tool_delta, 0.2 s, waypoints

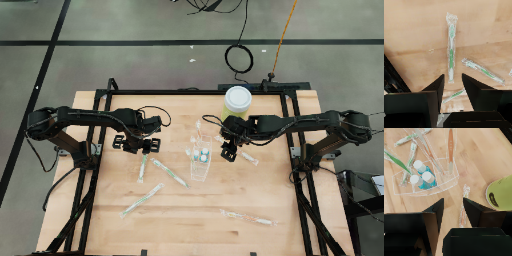R 118 924 356, -45 88 14, 41 7 91, 34. L -232 947 322, -2 98 -17, 99 0 -11, 32. Camera 1035, -2 91 42, 100 2 0

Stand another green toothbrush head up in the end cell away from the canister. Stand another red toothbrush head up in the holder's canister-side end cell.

R467516495485460510501 L500500500500500500501
